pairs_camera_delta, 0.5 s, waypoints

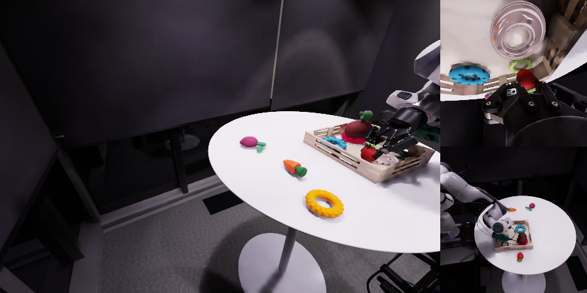R 495 21 583, -65 73 20, 11 35 -93, 38. Camera 378, -3 -87 -49

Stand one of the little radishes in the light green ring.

position x=-3 y=+11 z=+11 rotation rx=+0.4 ry=-1.1 rz=+1.8 grip=-38
